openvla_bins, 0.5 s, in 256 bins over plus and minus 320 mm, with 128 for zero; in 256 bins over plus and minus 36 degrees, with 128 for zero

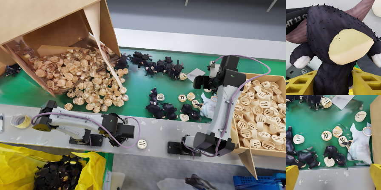R 332 -51 757, 4 2 100, 99 10 -5, 94. L -143 241 808, -3 48 87, 72 62 -31, 40. Camera 939, 2 -48 -88

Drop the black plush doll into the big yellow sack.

128 128 128 128 128 128 255 128 128 128 128 129 128 0
